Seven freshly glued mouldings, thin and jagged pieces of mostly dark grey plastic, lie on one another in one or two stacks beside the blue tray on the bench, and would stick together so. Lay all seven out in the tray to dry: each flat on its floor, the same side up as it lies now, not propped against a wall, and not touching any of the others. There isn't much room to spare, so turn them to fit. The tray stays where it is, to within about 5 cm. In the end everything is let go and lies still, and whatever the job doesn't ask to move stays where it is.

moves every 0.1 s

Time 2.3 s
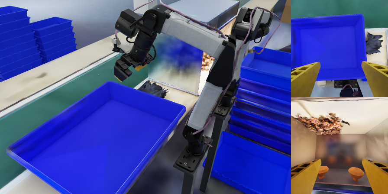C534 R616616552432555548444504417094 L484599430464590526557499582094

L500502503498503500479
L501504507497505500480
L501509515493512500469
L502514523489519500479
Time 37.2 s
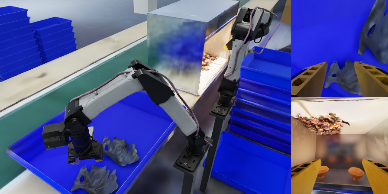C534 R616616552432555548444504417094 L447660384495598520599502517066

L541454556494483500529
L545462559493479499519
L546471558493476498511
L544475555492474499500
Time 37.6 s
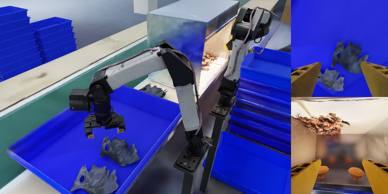C534 R616616552432555548444504417094 L462650407495599516596500528090

L543477554492472500500
L543477554492471501500
L544477554492469501500
L545479553492468501500
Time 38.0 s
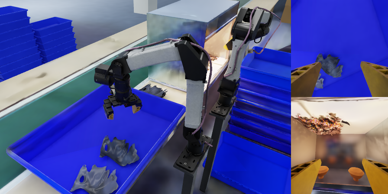C534 R616616552432555548444504417094 L478644429495599510590500544090

L545481552492468501500
L545482551493467501500
L543482551493466502500
L539479554494466505500
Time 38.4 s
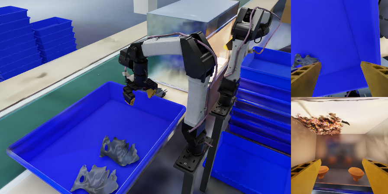C534 R616616552432555548444504417094 L495641450497600503580500561090

L537482556494466505500
L538488556494466505500
L538494555495465504500
L538498555496465504500
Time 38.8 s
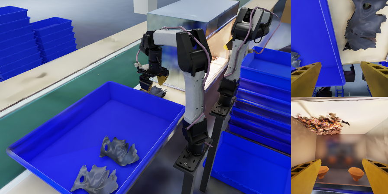C534 R616616552432555548444504417094 L511639472498600497564503577090

L531505548497468504500
L526510541498471504500
L514511525499477504500
L505510514500483504500
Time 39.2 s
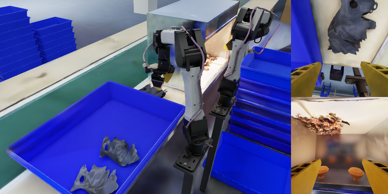C534 R616616552432555548444504417094 L521645484500600493546507589090

L498502508501489505500
L495498506502493505500
L495498503501495505500
L495497503501497504500
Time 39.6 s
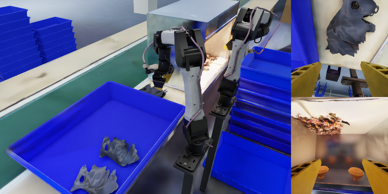C534 R616616552432555548444504417094 L522646485500600494540506591090

L495497502500498504500
L496497501500498504500
L496497501500498504500
L496497501500499504500
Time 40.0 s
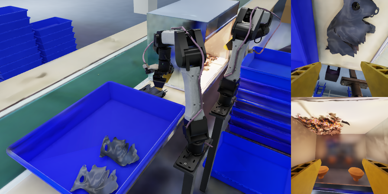C534 R616616552432555548444504417094 L521646485499600493539507592090

L496497501500500503500
L496497501
L498498501
hold
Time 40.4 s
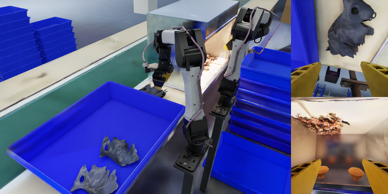C534 R616616552432555548444504417094 L520645486496600494538507592090

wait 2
L500504499502500502500
L500508499504499504500
L500513499508499506500
L501513500512499508500
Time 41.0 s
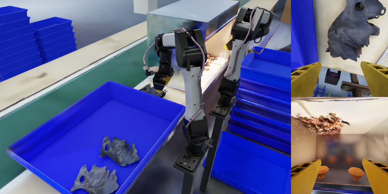C534 R616616552432555548444504417094 L521650484493600494538508592090

L499511504515498509500
L497512509516498510500
L496515511513498507500
L496518511510499505500
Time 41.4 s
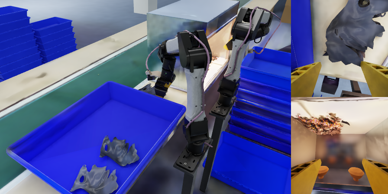C534 R616616552432555548444504417094 L521656483487599502537503593090

L496513510508499504500
L497510508506499503500
L498506505504499502500
L499504502503500501500
